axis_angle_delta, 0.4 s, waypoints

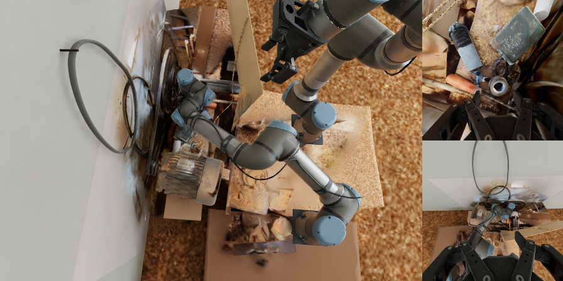R 376 -172 820, 47 1 -88, -1 -100 -1, 87. L 640 -374 64, -1 1 -100, 96 29 0, 79. Camera 487 198 1403, 2 -26 -97, -100 -7 0

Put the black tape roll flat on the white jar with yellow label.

left position: 0.7 0.2 -4.6; rotation: -0.26 -0.91 0.33 0.1; gripper: 8.0
